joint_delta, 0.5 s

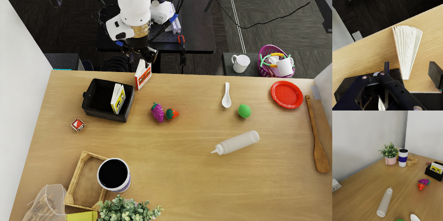R joints 7 -10 -16 -153 -5 143 18, 409 -59 139, 0 0 -100, 42 91 0, 61. Camera 949 -1 828, -44 5 -90, 1 100 5

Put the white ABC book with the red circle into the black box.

R514589491479539621468495
